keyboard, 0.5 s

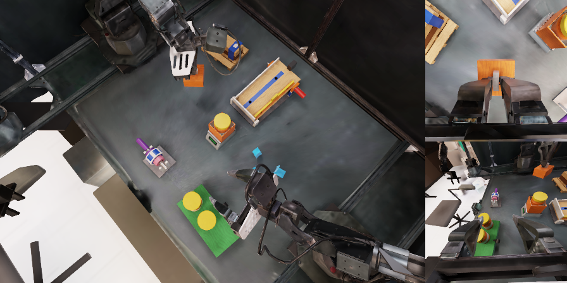R 17 605 75, -77 43 46, 58 19 80, 68. L -63 627 404, 21 98 0, -4 1 -100, 7. Camera 793, -1 96 29, 100 1 0

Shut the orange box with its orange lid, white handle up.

R> a3 f42 s77 i10 q4 j1 L> d64 r18 s102 e36 l2 x7
